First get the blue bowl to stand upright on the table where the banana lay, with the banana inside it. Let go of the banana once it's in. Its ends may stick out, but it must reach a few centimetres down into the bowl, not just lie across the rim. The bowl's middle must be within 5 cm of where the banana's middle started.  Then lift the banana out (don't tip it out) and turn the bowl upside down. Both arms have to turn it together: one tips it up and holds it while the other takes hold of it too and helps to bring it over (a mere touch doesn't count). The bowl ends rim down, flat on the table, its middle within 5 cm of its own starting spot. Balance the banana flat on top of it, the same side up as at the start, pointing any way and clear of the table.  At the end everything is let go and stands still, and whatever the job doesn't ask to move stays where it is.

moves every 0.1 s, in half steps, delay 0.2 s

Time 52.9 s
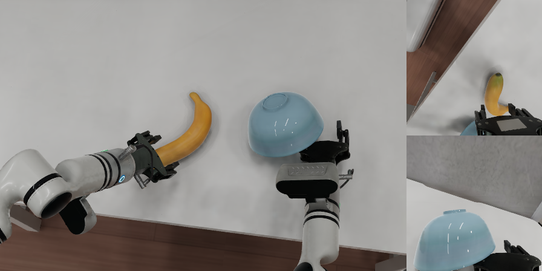C572 R555757340518541589594467496044e564676256 L479756327543582538445491583053e405675261

R499530474487482512500
R501532472485480512500
R501532472487480510500
R501532472487480510500
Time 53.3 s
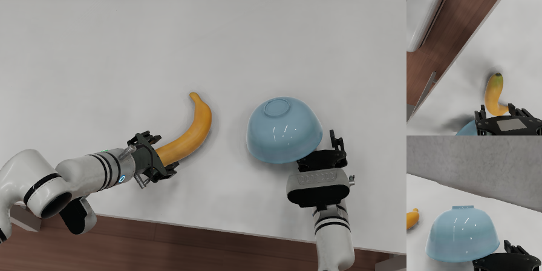C572 R553762335503548588597476509044e570674256 L479756327543582538445491583053e405675261

R501532472487480510500
R507524473491484507500
R509518471493488505500
R510512467494494501500
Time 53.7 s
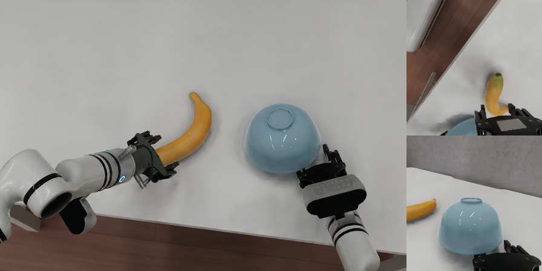C572 R551769329485556582596487526044e576671256 L479756327543582538445491583053e405675261

R514504466
R519488459
R527476453e548484478
R538444461496496502500e576442497
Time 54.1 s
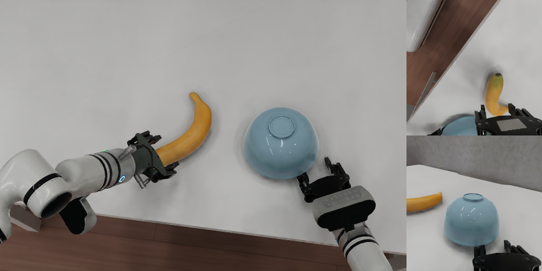C572 R552770323482558580595488530044e580669255 L479756327543582538445491583053e405675261

R549416472491490505500
R550402516486482504500
R540406546481478506500
R528426549488482501500
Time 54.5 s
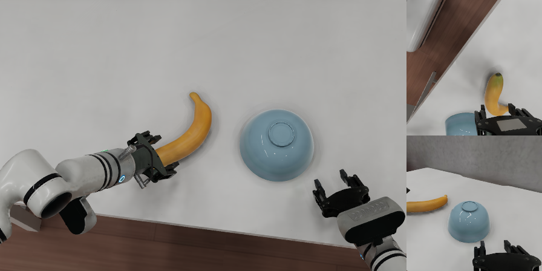C572 R557758315475561575593494536044e592657256 L479756327543582538445491583053e405675261

R524454533494486497500
R509482509496494498500e508472501
R509492507e507492495
R504500498
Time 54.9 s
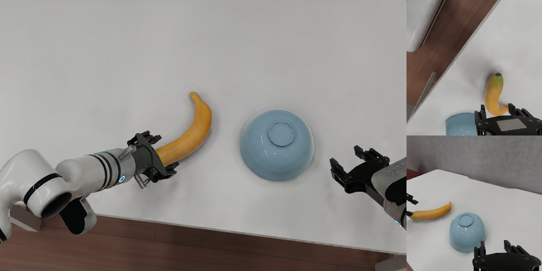C572 R561746323466567566588499547044e597638262 L479756327543582538445491583053e405675261

R504502498
hold
hold
hold
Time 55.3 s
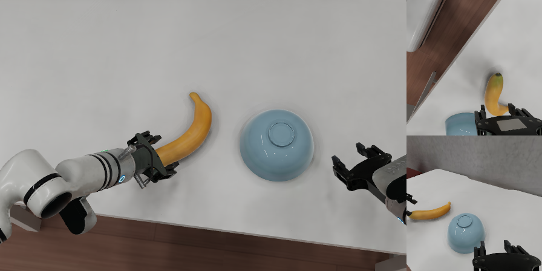C572 R562746323466567566589499546044e598638262 L479756327543582538445491583053e406675261

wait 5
L507512507
L514524512
L529540521
L535552526500498498500
L533550526
L531546522
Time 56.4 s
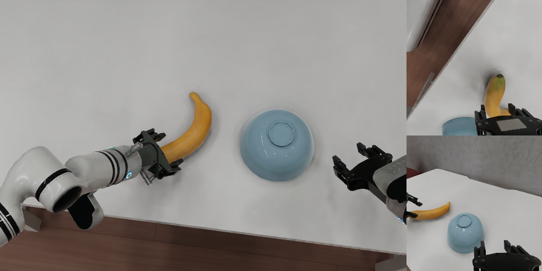C572 R562746323466567566589499546044e598638262 L482762331543582538444491583053e410676263

L522532517
L515520510
L508508503
L506502499
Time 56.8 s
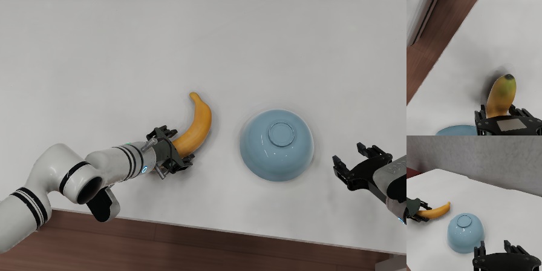C572 R562746323466567566589499546044e598638262 L487770335543582538444491582053e418677268

L504500500
L504500500
L506498499
L506498499
L506498499
L504500500
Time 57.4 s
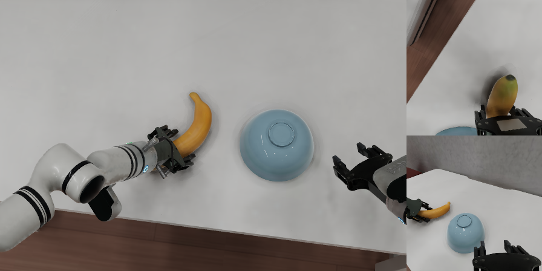C572 R562746323466567566589499546044e598638262 L487771335543582538444491582053e419677268

L504500500
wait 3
L502500500500500498460
L502500500500500498460
L498500500500500500460
L498500502500500502464
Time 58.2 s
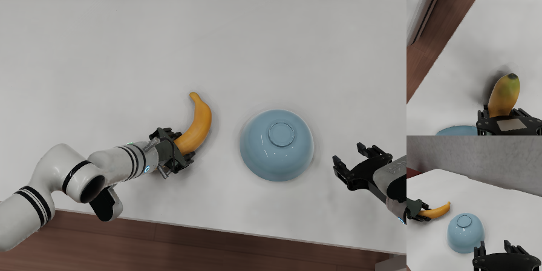C572 R562746323466567566589499546044e598638262 L488771335544581538444492582039e420677268

L498500502500500502465
L498500500500500500465
hold
hold
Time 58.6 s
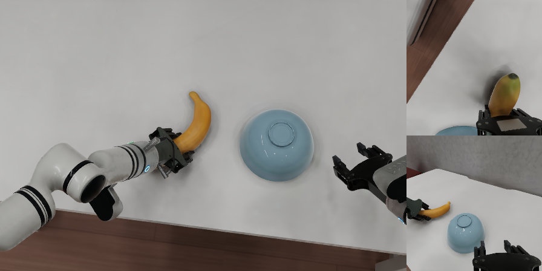C572 R562746323466567566589499546044e598638262 L487771335544582538444491582036e420677269

hold
hold
L506476499
L516452498498500498490
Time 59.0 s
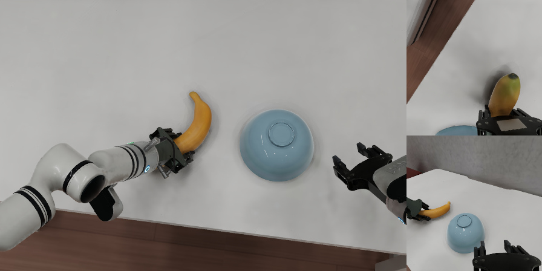C572 R562746323466567566589499546044e598638262 L488771335544581538444492582036e419677269

L544426499
L562414499498502498490
L594418495497504494490
L610434493497502494490
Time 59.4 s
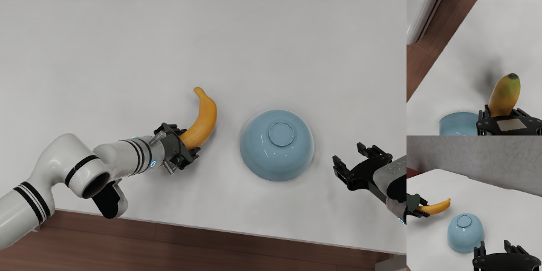C572 R562746323466567566589499546044e598638262 L492760334544582537443494582036e419676269

L617452488495502495490
L621460488495504495490
L607482489496502497490
L598498490496502497490
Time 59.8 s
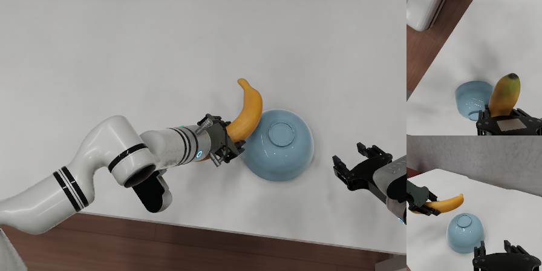C572 R562746323466567566589499546044e598638262 L514748333547581534443499582036e430675275

L568506494
L546504497
L520504498
L508500497e501490510
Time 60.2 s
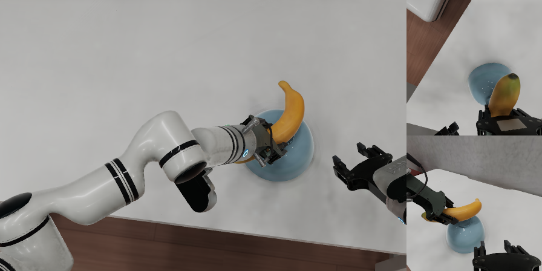C572 R562746323466567566589499546044e598638262 L530748331549581531444502583036e444672278

Le495492511
L500498504
L502496502
hold
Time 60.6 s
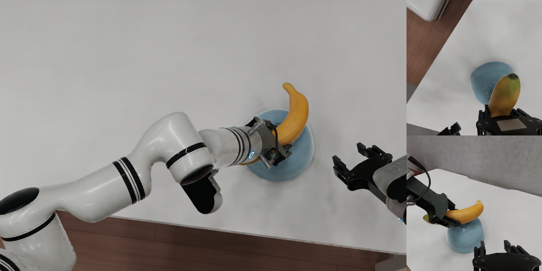C572 R562746323466567566589499546044e598638262 L532748331549581531444502583036e445671279

hold
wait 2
L500506500
L502512500
L504512498
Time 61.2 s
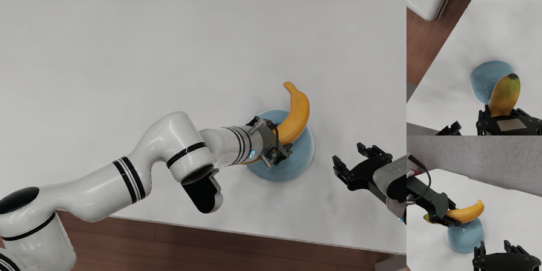C572 R562746323466567566589499546044e598638262 L532748331549581531444502583036e446671279

L503510496e499490512
L504512498e498486514
L498510504
L498506502
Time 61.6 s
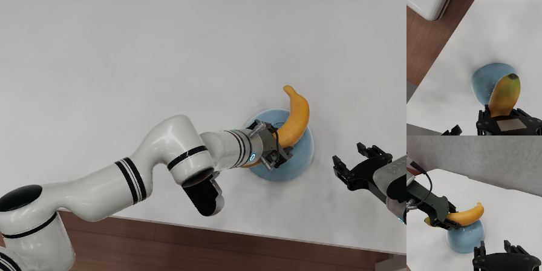C572 R562746323466567566589499546044e598638262 L532751330549581531444503583036e446670280

hold
hold
hold
hold
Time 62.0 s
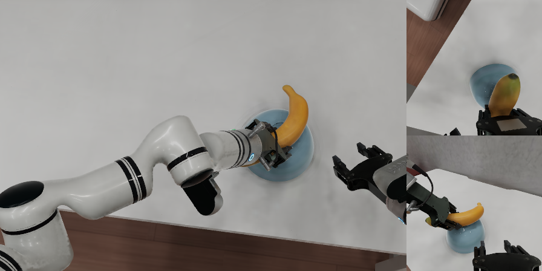C572 R562746323466567566589499546044e598638262 L532751331549581531444502583036e446670281

L502500500500500500527
L502500500500500500527
L502500500500500500522
L502500500500500500506
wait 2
